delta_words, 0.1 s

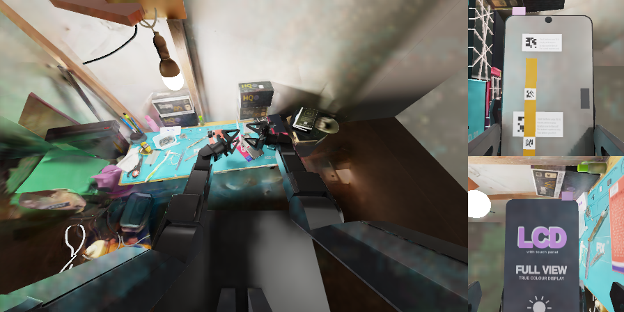R 64 488 405, -93 -1 36, 0 100 1, 99. L 14 484 382, 78 -1 62, -2 -100 0, 73. Base. Camera 634, 0 87 50, 100 0 0

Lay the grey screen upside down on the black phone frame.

R right 1 away 1 tipaway 0 L left 2 down 2 near 1 tipaway 0 close 7 B500500500
